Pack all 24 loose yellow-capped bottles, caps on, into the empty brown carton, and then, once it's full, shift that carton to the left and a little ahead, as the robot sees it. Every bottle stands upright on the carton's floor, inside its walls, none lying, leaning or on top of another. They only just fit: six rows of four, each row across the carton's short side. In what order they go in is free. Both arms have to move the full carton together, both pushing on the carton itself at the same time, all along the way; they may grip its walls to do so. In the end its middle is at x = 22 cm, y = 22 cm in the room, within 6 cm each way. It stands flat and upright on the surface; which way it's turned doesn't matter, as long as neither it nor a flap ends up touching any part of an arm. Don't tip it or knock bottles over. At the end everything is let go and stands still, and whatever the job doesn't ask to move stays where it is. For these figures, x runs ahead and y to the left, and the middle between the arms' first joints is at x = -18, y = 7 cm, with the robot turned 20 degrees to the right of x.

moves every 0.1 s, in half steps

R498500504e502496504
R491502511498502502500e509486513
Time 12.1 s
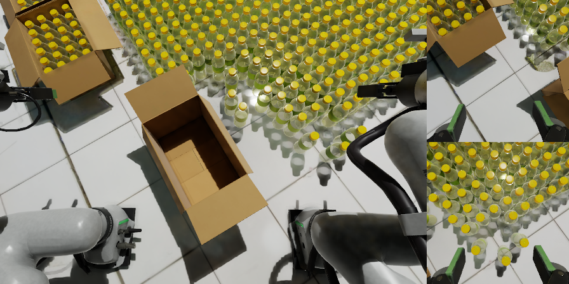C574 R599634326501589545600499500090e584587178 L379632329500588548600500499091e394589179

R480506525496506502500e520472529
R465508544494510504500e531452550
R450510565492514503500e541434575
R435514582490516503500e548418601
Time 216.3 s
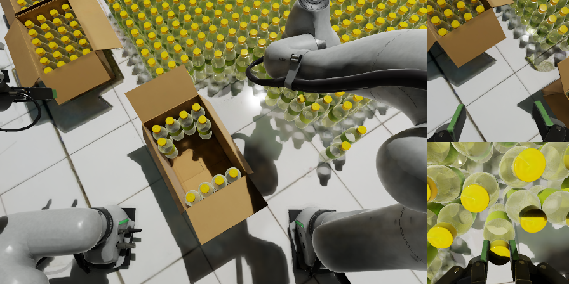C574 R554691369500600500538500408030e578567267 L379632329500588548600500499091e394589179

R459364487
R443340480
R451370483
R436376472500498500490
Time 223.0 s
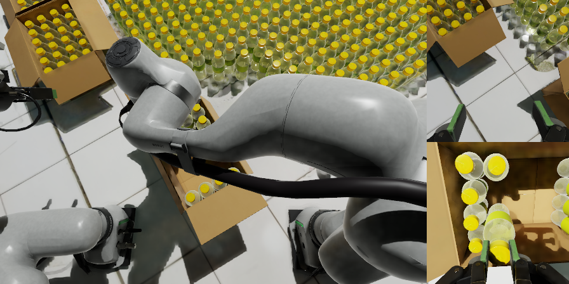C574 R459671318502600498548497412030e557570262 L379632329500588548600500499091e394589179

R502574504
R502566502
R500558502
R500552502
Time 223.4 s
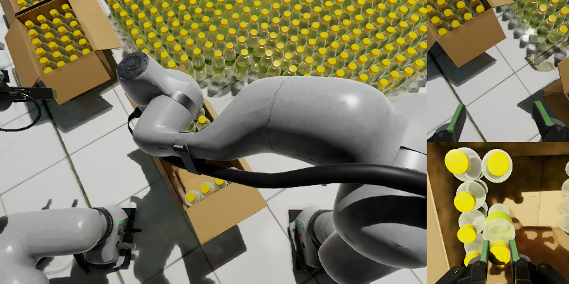C574 R459680318502600498548497412030e555572264 L379632329500588548600500499091e394589179

R500550502
R500544500
R500538500
R500532500
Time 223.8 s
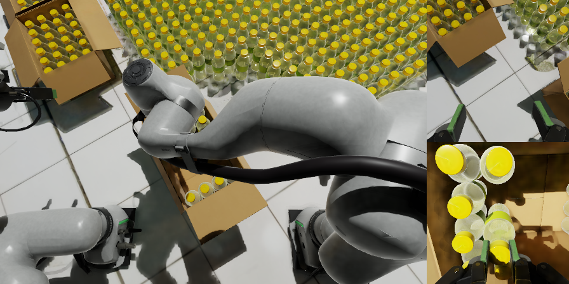C574 R459686318502600497548497412030e554573266 L379632329500588548600500499091e394589179

R500528502
R500526502
R500526502
R500526502
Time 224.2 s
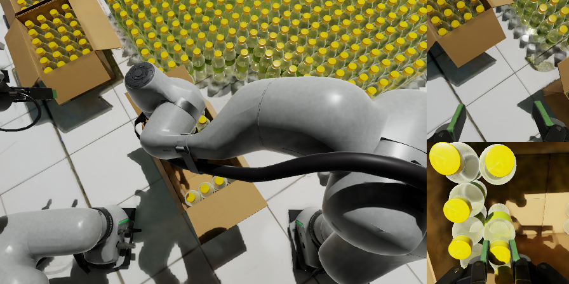C574 R459689318502600497548497412030e553574267 L379632329500588548600500499091e394589179

R500524500
R500520500
R498514500
R498510502506500504490
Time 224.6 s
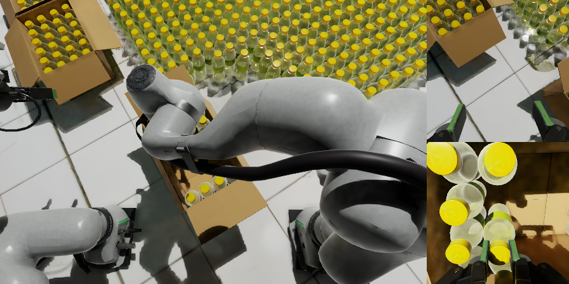C574 R459690318501600497548497412030e553574267 L379632329500588548600500499091e394589179

R500508502506500504490
R500508502
R500508502
R502504502
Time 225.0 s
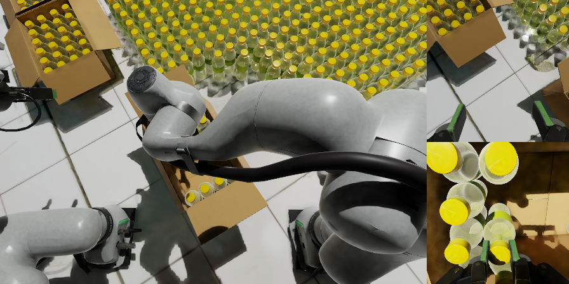C574 R459691318501600498548498412030e553574267 L379632329500588548600500499091e394589179

R502504502
R502504502
R502504502
R502504502
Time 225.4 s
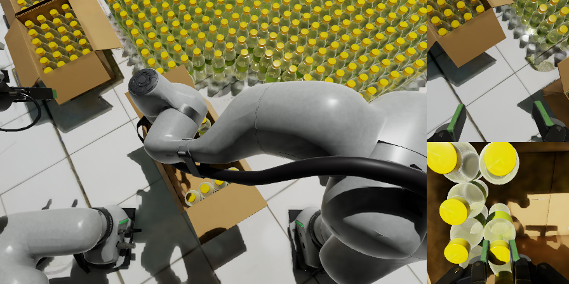C574 R459691318500600500548500412030e553573266 L379632329500588548600500499091e394589179

R502504502
R502504502
R502504502
R502504502498500498514
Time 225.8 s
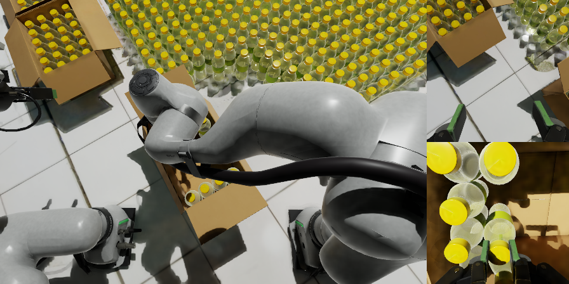C574 R459691318499600500548501412030e553573266 L379632329500588548600500499091e394589179

R500504502498500498508
R500504502498500498508
R502504500
R500504496
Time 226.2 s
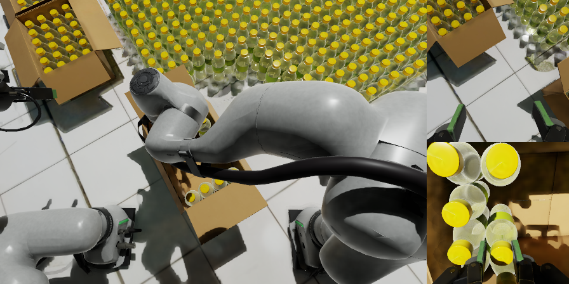C574 R459691319499600501547501412038e553573266 L379632329500588548600500499091e394589179

R498504496
R498504496
R498502496
hold
hold
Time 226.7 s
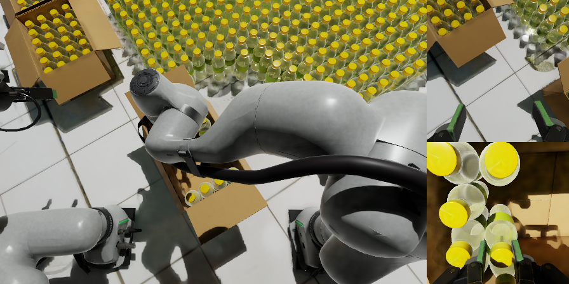C574 R459692319500600500548500412038e553574266 L379632329500588548600500499091e394589179

hold
R500480498
R500462498
R502430502
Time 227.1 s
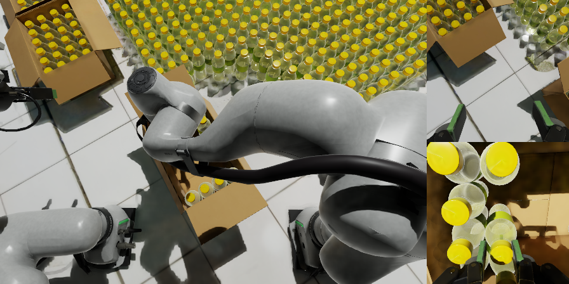C574 R459690319501600499548499412038e553574266 L379632329500588548600500499091e394589179

R506404502
R519396515
R529398524
R548426541498498504516
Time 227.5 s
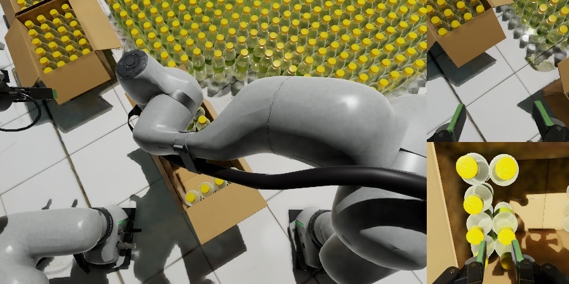C574 R459677322502600501547500412039e555571264 L379632329500588548600500499091e394589179

R561454556496498504516
R570476565496498504514
R572488567496498504505
R570492565
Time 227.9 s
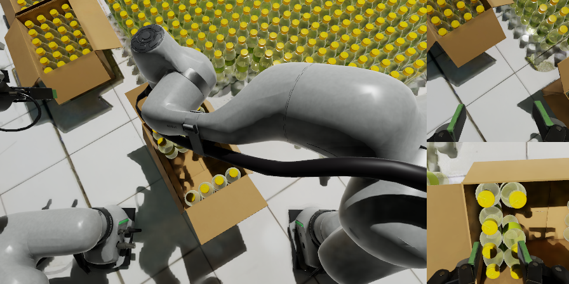C574 R468673333501600501547501412054e559570264 L379632329500588548600500499091e394589179

R568492562
R566492562
R564492562
R562492564
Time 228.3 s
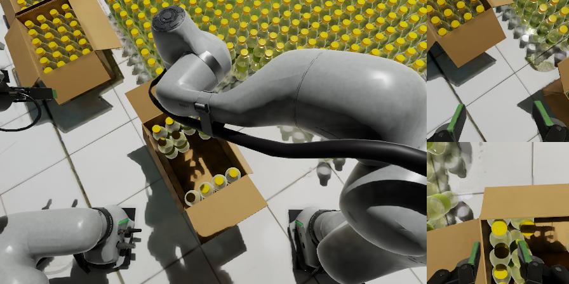C574 R478673344502600502547501412054e561570266 L379632329500588548600500499091e394589179

R562492564496498504500
R560494566496498504500
R558498568496498504500
R556500570494498504500
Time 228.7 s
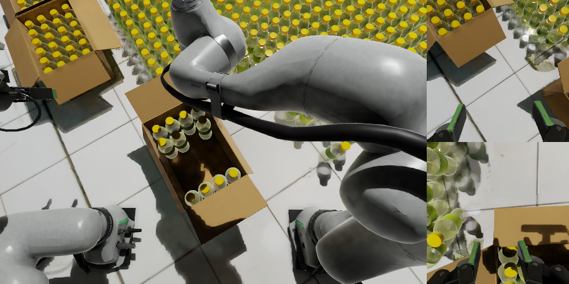C574 R488672355502600502547501412054e563571268 L379632329500588548600500499091e394589179

R556502570494498506500
R554502572494498506500
R554502572496498506500
R554502572496496506500
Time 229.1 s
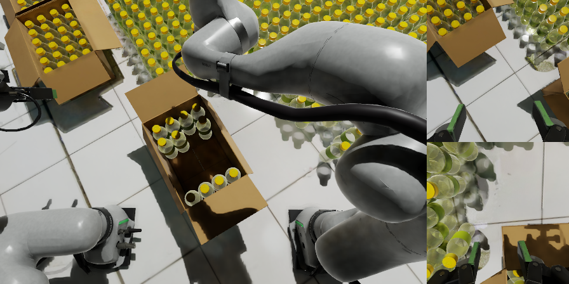C574 R497672366502600502547500412054e564573273 L379632329500588548600500499091e394589179

R552504571496496506500
R554504572496498506500
R553506574496498506500
R553510574496498506500
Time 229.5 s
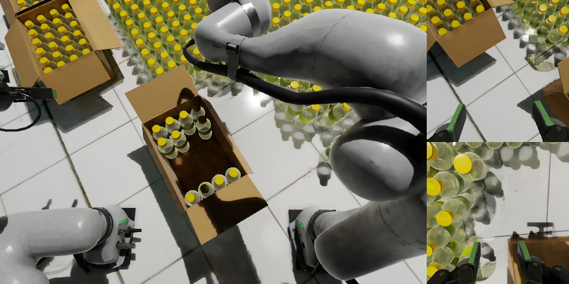C574 R506673378502600502547500412054e564575278 L379632329500588548600500499091e394589179

R551512573496498506500
R551516573496496506500
R549518573496496506500
R546522569496496506500
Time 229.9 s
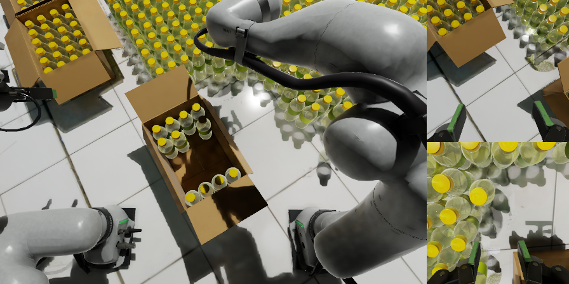C574 R515675388502600501547500412054e565579283 L379632329500588548600500499091e394589179

R540522563496498506500
R533520552496498506500
R518512535496498506500
R512508527496498506500
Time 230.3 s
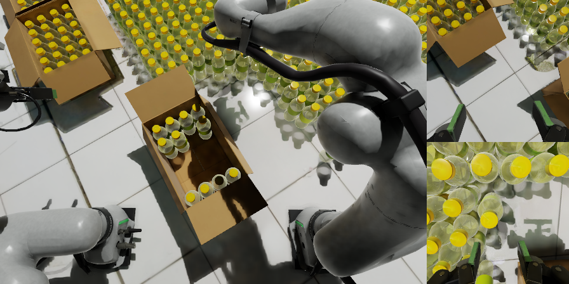C574 R520678396503600501547499412054e565583289 L379632329500588548600500499091e394589179

R511506523498498506500
R513506523498496506500
R513506519498496506500
R511508515498498506500
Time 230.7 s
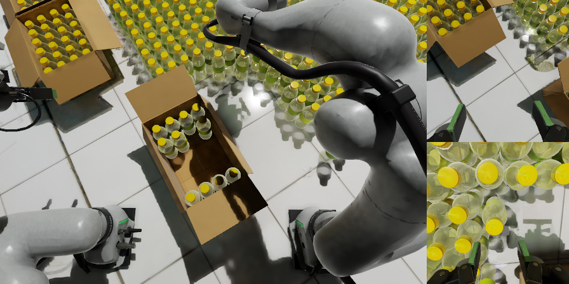C574 R522679399503600501547500412054e565584291 L379632329500588548600500499091e394589179

R511508513498498506500
R509510513498498506500
R509510513498498506500
R509510513498498506500
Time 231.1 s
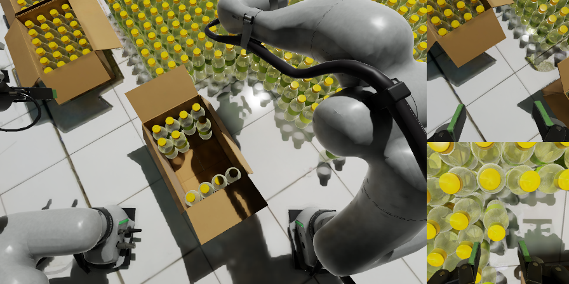C574 R523681400503600501547499412054e565586292 L379632329500588548600500499091e394589179

R505506508498498506500
R504504506497498508500
R502500504497498508500
R502500502498498506500
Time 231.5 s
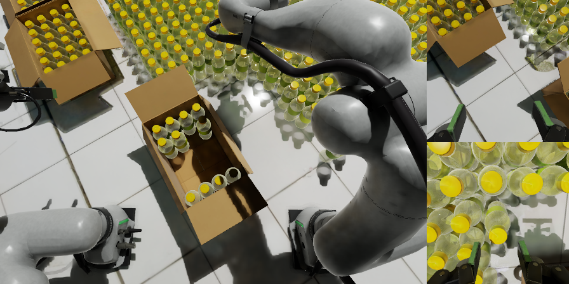C574 R523681401503600501547499412054e565586293 L379632329500588548600500499091e394589179

R502498502498498506500
R502500500498496506500
R502500500498498506500
hold
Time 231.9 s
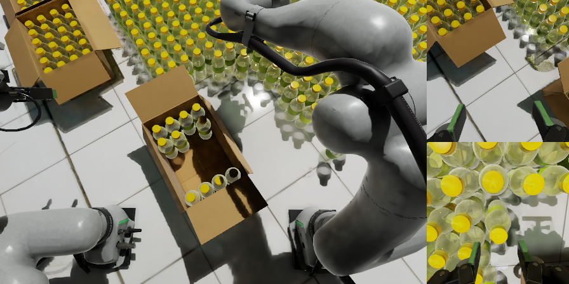C574 R524681402500600500548500412054e566586293 L379632329500588548600500499091e394589179

hold
hold
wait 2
R498514502
R496530506
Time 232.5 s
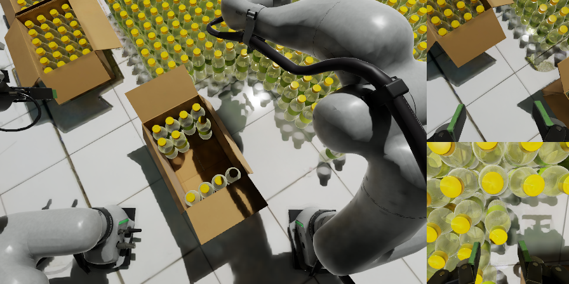C574 R524682401500600499548499412054e566587293 L379632329500588548600500499091e394589179

R496540506
R496542508
R493538510
R493532510
